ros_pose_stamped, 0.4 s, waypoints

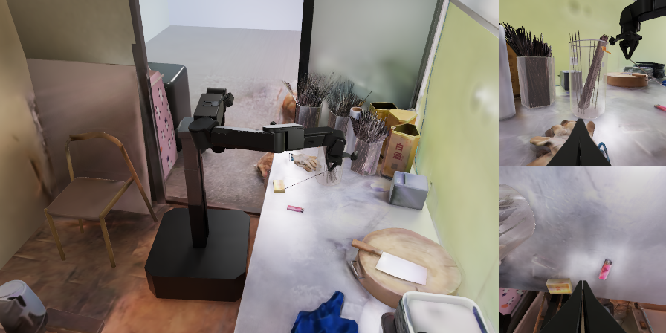R 705 -252 210, -8 7 -99, -5 -100 -7, 1. L 522 142 126, 78 -58 22, -60 -80 0, 0. Base. Camera 408 -1717 1214, -5 82 -56, 100 6 0
right_pose: {position: {x: 0.7046, y: -0.2520, z: 0.2103}, orientation: {x: -0.998, y: 0.023, z: 0.042, w: 0.037}}
right_gripper: {position: 0.0010}
left_pose: {position: {x: 0.5218, y: 0.1417, z: 0.1260}, orientation: {x: 0.591, y: -0.196, z: 0.742, w: 0.247}}
left_gripper: {position: 0.0000}
base: {forward: 0.0000, left: 0.0000, turn_left: 0.000}

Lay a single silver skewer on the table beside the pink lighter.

right_pose: {position: {x: 0.7021, y: -0.2900, z: 0.0777}, orientation: {x: -0.986, y: 0.087, z: 0.142, w: 0.008}}
right_gripper: {position: 0.0000}
